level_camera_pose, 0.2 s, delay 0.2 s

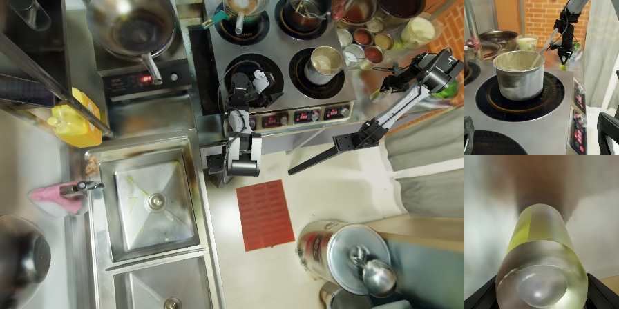R 938 1124 639, 0 100 0, 100 0 -10, 57. L 255 868 494, 90 10 42, 43 -2 -90, 90. Camera 1415, 10 97 23, 100 -10 0
R734781410500600500600500490057 L564717374590510542543498410090

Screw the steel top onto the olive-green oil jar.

R734782409501600500600499490052
